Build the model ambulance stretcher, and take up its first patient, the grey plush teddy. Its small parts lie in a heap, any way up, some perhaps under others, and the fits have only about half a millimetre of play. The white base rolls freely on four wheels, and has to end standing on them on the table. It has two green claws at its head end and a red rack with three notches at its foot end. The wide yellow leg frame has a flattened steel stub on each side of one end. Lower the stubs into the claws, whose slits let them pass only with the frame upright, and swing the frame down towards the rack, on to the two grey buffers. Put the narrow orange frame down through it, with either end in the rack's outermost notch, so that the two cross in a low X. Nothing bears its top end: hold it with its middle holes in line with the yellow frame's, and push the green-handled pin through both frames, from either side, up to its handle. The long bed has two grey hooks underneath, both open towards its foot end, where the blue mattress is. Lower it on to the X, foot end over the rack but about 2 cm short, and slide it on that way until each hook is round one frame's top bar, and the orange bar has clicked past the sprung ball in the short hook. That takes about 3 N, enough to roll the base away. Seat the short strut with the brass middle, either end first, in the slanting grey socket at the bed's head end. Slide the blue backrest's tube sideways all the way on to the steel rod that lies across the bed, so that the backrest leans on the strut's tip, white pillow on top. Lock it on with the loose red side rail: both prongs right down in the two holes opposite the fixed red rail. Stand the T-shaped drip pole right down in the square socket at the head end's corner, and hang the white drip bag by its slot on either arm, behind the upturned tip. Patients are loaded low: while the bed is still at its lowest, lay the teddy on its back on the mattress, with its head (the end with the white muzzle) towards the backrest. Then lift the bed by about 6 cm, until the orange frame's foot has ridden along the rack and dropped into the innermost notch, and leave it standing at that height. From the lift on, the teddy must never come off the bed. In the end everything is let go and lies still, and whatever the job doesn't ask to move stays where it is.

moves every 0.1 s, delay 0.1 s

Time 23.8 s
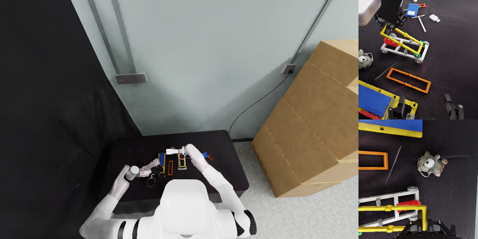C548 R496775408478589540498458591007e561728322 L460771363570564531540500408071e383716270

R500504504495500499494e501485514
R499506502494500500494e502483515
R505505507495501498494
R504506505494500499494
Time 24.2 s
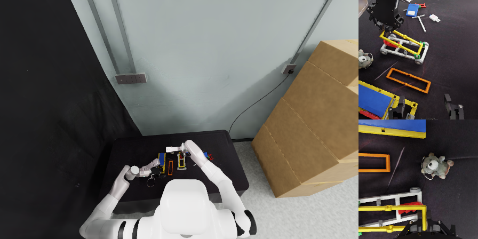C548 R495777409479592534498465594007e560723326 L460771363570564531540500408071e383716270

R500506503493500500494
R500505502494500500494e497485511
R500502501e501489508
R504500504
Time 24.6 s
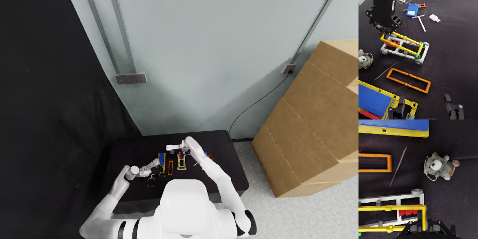C548 R495779409478594525498473596007e558719330 L460771363570564531540500408071e383716270

R503500502
R502500502
R501500502
R501500502
hold
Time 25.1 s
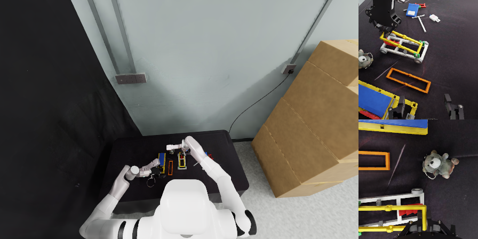C548 R495780410479594526498473596007e558718330 L460771363570564531540500408071e383716270

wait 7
R500500500500500500540
R500499500500500500540
R500500499500500500540
R500500499500500500521
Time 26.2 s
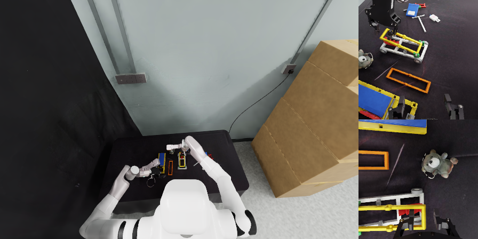C548 R496779410479594526498473596042e558718330 L460771363570564531540500408071e383716270

R500501499500501500508
hold
hold
hold
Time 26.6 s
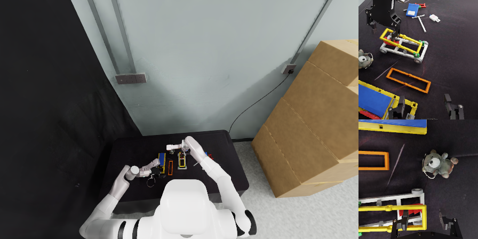C548 R495779410479594526498473596056e559718330 L460771363570564531540500408071e383716270

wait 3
R501494498
R502488496
R514485497500500497500
R525484500499501494500e522483510
R532491504499502493500e522479512
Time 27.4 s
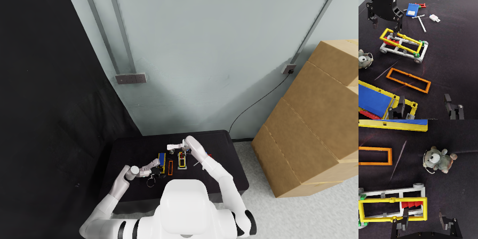C548 R500775408482595525499475597056e562716331 L460771363570564531540500408071e383716270

R537498508499502491500
R533503505498502492500
R533501506499501492500
R535501507499500492500e514481507
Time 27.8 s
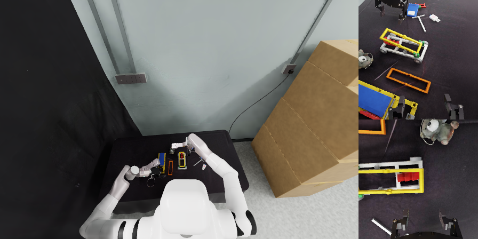C548 R514775410494597523498476597056e569710334 L460771363570564531540500408071e383716270

R533501507499500492500e513479508
R535493509501496492500
R533488508501490493500
R527489507501492495500
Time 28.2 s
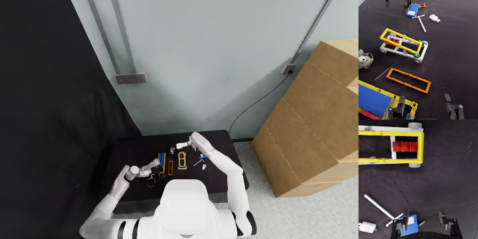C548 R526774412502597523491477597056e574704336 L460771363570564531540500408071e383716270

R526498500497495498500e517484501
R527505494494496500500e517484501
R532505497495498499500
R517503498497499500500
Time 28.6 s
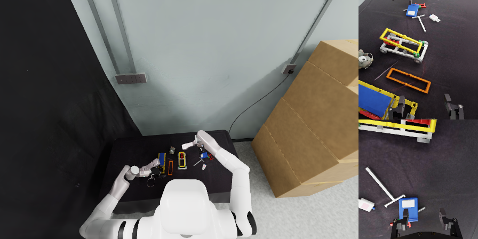C548 R538774411502598518482483597056e581699336 L460771363570564531540500408071e383716270

R510505496496501501500
R508508494495502501500e502491502
R510509494495503501500e502489503
R512505497497502500500
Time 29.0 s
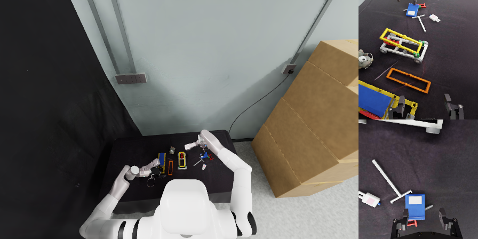C548 R541776409501599512484488598056e583698335 L460771363570564531540500408071e383716270

R509504498497501500500
R506504497497501501500
R504505496497501501500
R505505496497501501500e500491502
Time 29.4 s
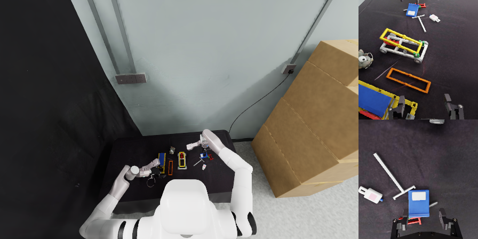C548 R544778408500600508486492599056e583696336 L460771363570564531540500408071e383716270

R505504496497502501500e501488503
R507500501
R503500501
hold
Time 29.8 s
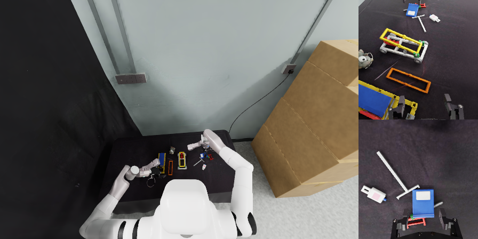C548 R546780407500600505488495599056e583694336 L460771363570564531540500408071e383716270

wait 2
R499509501499500500500
R499517502498500500500
R499520500
R499513499498501500500
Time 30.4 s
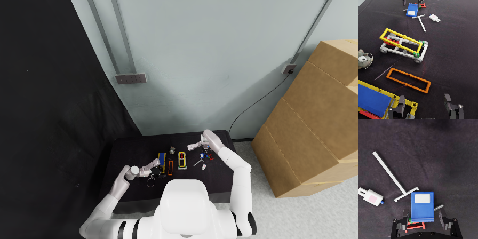C548 R546785408500600504488496599056e580696337 L460771363570564531540500408071e383716270

R499510499e493498503
R499510500e494497503
R502508501
R500507500
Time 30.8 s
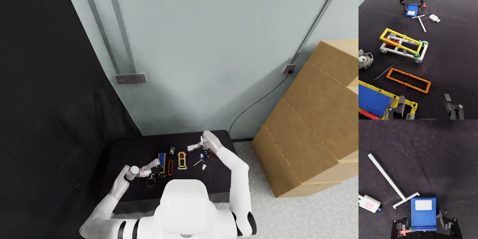C548 R546788408499600503489497599056e578696338 L460771363570564531540500408071e383716270

R498507499
R498507499
R499507500
R499506500
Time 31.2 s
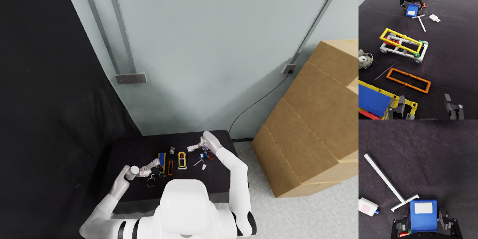C548 R546791408500600503489497599056e576697338 L460771363570564531540500408071e383716270

R499503499
R498501499e499495502
Re499495502
hold
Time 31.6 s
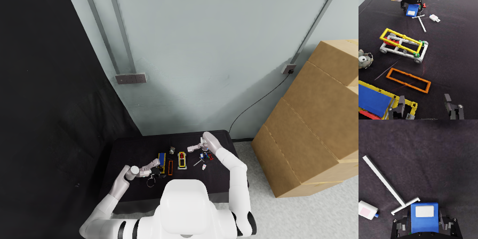C548 R546792407500600503489497599056e576697338 L460771363570564531540500408071e383716270

hold
hold
hold
hold
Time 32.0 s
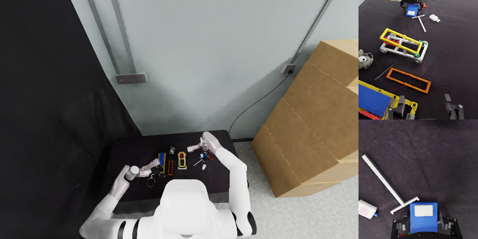C548 R546792407500600503489497599056e576697338 L460771363570564531540500408071e383716270

hold
hold
R500500500500500500478
R500500500500500500478
